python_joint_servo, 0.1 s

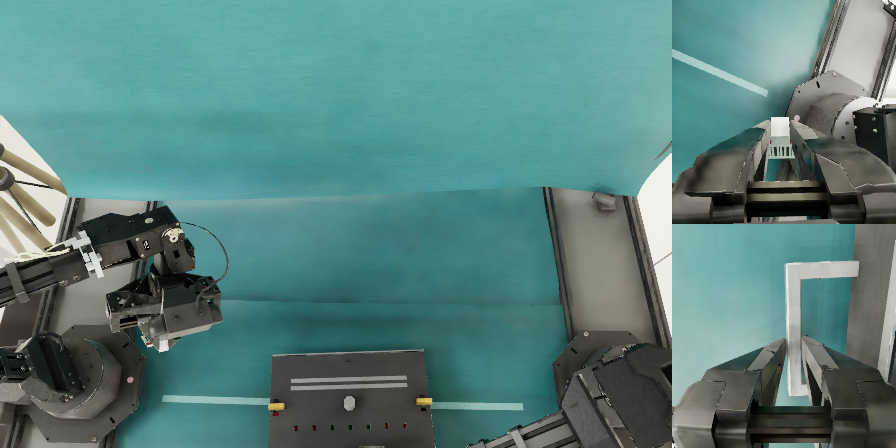R joints 23 25 6 -2 48 22, -179 -22 56, -4 20 -98, 100 3 -4, 10. L joints 33 -15 30 -22 104 95, 32 274 220, -55 19 -81, -33 84 43, 13. Camera -147 -4 1031, 42 3 -91, 2 -100 -2
right.servo_j([0.407, 0.430, 0.097, -0.029, 0.839, 0.386])
right.gripper.move(0.010)
left.servo_j([0.571, -0.258, 0.515, -0.381, 1.811, 1.657])
left.gripper.move(0.013)

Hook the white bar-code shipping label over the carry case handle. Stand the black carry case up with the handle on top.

right.servo_j([0.291, 0.307, 0.129, 0.214, 0.858, 0.172])
right.gripper.move(0.000)
left.servo_j([0.723, -0.219, 0.435, -0.484, 2.022, 1.741])
left.gripper.move(0.000)
